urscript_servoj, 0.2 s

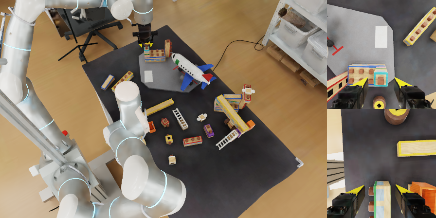R joints 29 -41 2 135 -56 43 5, 388 -53 39, 1 1 -100, 99 -15 1, 56. L joints -16 -42 25 72 31 19 111, 701 335 150, 0 0 -100, -87 50 0, 46. Camera 181 -611 1260, 28 41 -87, 83 -56 0
servoj([0.5090, -0.7145, 0.0338, 2.3524, -0.9731, 0.7432, 0.0889]) # right
rq_move(86) # right
servoj([-0.2783, -0.7267, 0.4286, 1.2524, 0.5466, 0.3238, 1.9402]) # left
rq_move(118) # left

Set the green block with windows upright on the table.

servoj([0.4926, -0.7445, 0.0004, 2.3643, -1.0174, 0.7775, 0.1100]) # right
rq_move(83) # right
rq_move(114) # left
